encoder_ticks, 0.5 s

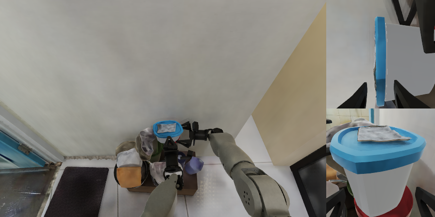R joints -30 -2 3 24 1 37 83, 617 -22 518, 8 99 -7, 100 -8 1, 89. L joints -7 5 -31 -83 -78 34 -16, 548 31 577, 100 7 -6, -6 -2 -100, 34. Torso joints -472. Base. Camera 157 59 1318, 63 0 -78, 0 -100 -1
1703,2028,2080,2317,2062,2464,2989,89,1967,2109,1696,1100,1166,2430,1865,34,-472,0,0,2048

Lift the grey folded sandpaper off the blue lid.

1773,1954,2142,2512,2013,2336,3002,90,1948,2174,1701,942,1228,2383,2147,46,-472,0,0,2048
